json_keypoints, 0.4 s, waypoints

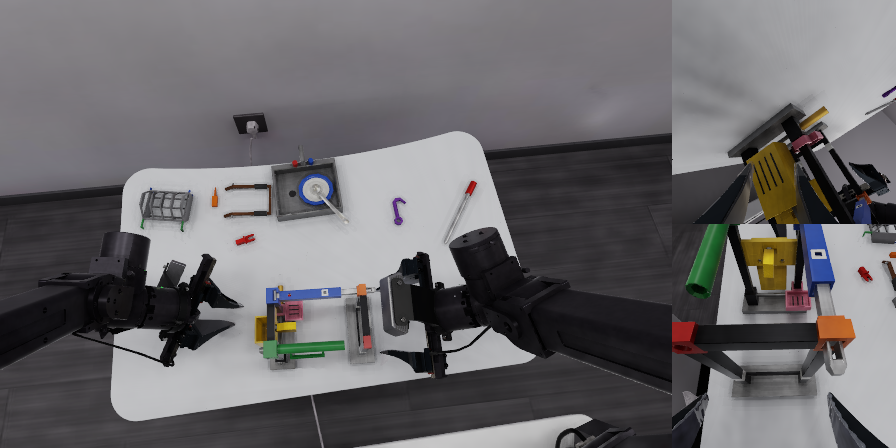R 230 -95 92, 7 76 -64, 100 -8 1, 88. L 272 138 67, -3 -68 -74, 72 -53 45, 29. Camera 135 -7 743, 37 -5 -93, -13 -99 0
{"right": {"points": [221.6, -185.9, 169.5, 176.0, -90.3, 91.5, 283.3, -98.8, 92.6]}, "left": {"points": [276.0, 218.9, 155.8, 289.8, 124.8, 78.6, 254.3, 150.7, 56.3]}}

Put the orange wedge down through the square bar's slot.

{"right": {"points": [221.6, -185.6, 169.2, 175.7, -90.0, 91.3, 283.3, -98.4, 92.4]}, "left": {"points": [294.5, 214.9, 154.9, 301.8, 125.8, 71.4, 296.1, 164.0, 43.7]}}
